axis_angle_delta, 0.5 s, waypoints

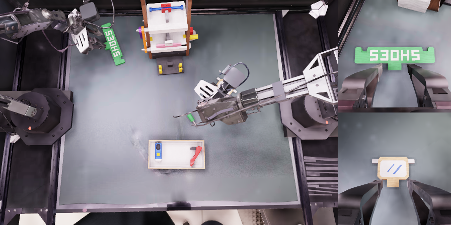R 67 -161 56, 49 -42 -76, -65 -76 0, 36. L 280 272 56, 18 -49 -85, -94 -35 0, 42. Camera -160 30 802, 21 0 -98, -2 -100 0

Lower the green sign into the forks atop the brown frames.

right position: 0.2 0.2 -4.2; rotation: 0.82 0.56 0.09 0.3; gripper: 3.7
left position: 0.0 0.0 0.0; gripper: 4.2
